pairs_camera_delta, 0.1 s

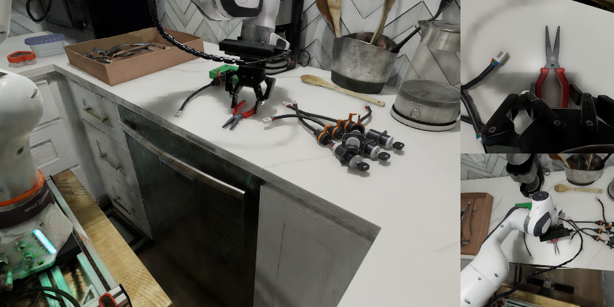R 42 -128 835, -16 94 30, -89 -27 38, 62. Camera 392, -2 -81 -58

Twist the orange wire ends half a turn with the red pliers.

position x=+1 y=-8 z=-6 rotation rx=-0.2 ry=+0.2 rz=-0.3 grip=-1
